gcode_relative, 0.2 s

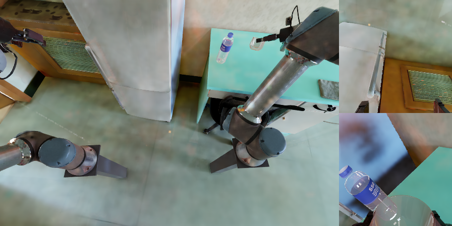R 659 -610 170, 34 77 -54, 60 -62 -50, 76. L 381 504 431, 49 0 -87, 3 100 1, 87. Camera -159 -13 866, 44 -1 -90, -5 -100 -1

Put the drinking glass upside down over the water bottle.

T1 G91 G1 X-0.1 Y1.7 Z16.4 A2.6 B6.6 C0.2 S36.0
T2 G91 G1 X0.0 Y0.0 Z0.0 A0.0 B0.0 C0.0 S87.6
